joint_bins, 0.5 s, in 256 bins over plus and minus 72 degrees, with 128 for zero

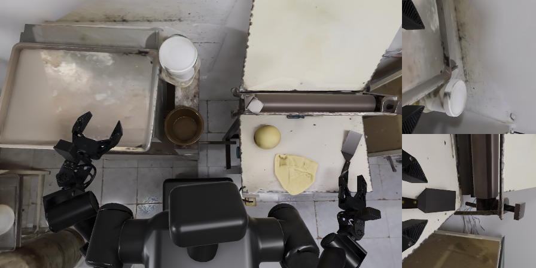R joints 51 -17 -44 -84 -45 -21 32, 151 -679 75, 90 -33 -26, -34 -94 3, 55. L joints 23 8 51 -162 27 62 -41, 369 325 298, 92 -28 -28, -30 -95 -1, 103. Camera 158 11 1068, 18 -2 -98, -1 -100 2

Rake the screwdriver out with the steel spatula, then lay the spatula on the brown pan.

130 125 133 130 122 123 124 133 128 128 128 128 128 128 128 255
